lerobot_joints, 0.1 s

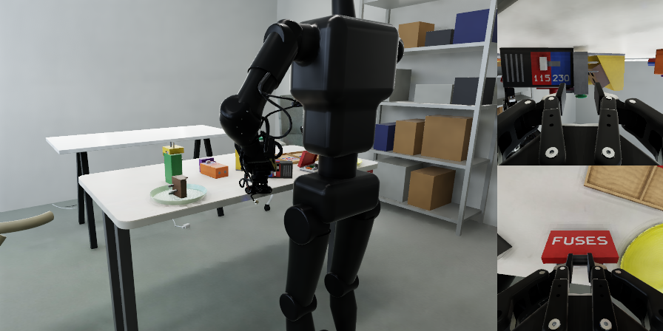R joints 106 -25 -47 96 -17 25 -26, 313 -207 109, 1 0 -100, 18 -98 0, 22. L joints 6 25 -27 -84 -26 -33 -11, 269 103 60, 76 -61 -23, 63 78 0, 38. Camera -728 878 369, 79 -57 -23, -59 -81 0
{"right_j1.pos": 106.1, "right_j2.pos": -25.0, "right_j3.pos": -47.5, "right_j4.pos": 96.0, "right_j5.pos": -17.2, "right_j6.pos": 25.4, "right_j7.pos": -25.5, "right_grip.pos": 25, "left_j1.pos": 6.5, "left_j2.pos": 24.8, "left_j3.pos": -27.0, "left_j4.pos": -83.6, "left_j5.pos": -25.8, "left_j6.pos": -33.0, "left_j7.pos": -10.6, "left_grip.pos": 43}

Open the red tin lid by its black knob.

{"right_j1.pos": 103.1, "right_j2.pos": -19.9, "right_j3.pos": -46.1, "right_j4.pos": 81.9, "right_j5.pos": -15.4, "right_j6.pos": 35.1, "right_j7.pos": -23.4, "right_grip.pos": 0, "left_j1.pos": 6.5, "left_j2.pos": 24.8, "left_j3.pos": -27.0, "left_j4.pos": -83.6, "left_j5.pos": -25.8, "left_j6.pos": -33.0, "left_j7.pos": -10.6, "left_grip.pos": 43}
